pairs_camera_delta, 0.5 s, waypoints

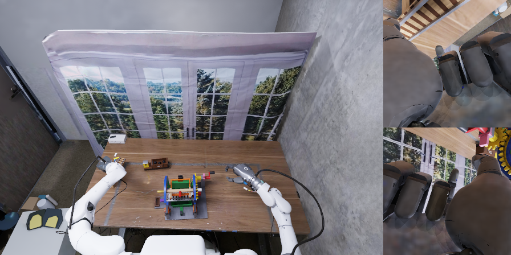R 218 285 1226, -47 34 81, 5 93 -36, 29, tips -72 -142 226, -70 -179 228, -35 -148 128, -15 -150 123, 1 -156 117. L -537 266 1394, 8 54 84, -96 -19 21, 68, tips -66 132 222, -66 212 222, -27 155 120, -5 155 118, 13 161 109. Camera 1312, -1 -70 -71

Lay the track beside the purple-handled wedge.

R: position x=+0 y=+0 z=+0 rotation rx=-0.2 ry=+0.2 rz=+0.0 grip=+1 thumb thumb_x=+1 thumb_y=-1 thumb_z=+0 index index_x=+0 index_y=+1 index_z=+0 middle middle_x=+0 middle_y=+0 middle_z=+0 | L: position x=-5 y=+1 z=-1 rotation rx=-0.1 ry=-0.5 rz=-0.3 grip=+2 thumb thumb_x=+0 thumb_y=+0 thumb_z=+0 index index_x=+0 index_y=+0 index_z=+0 middle middle_x=+0 middle_y=+0 middle_z=+0 little little_x=+0 little_y=+0 little_z=+0
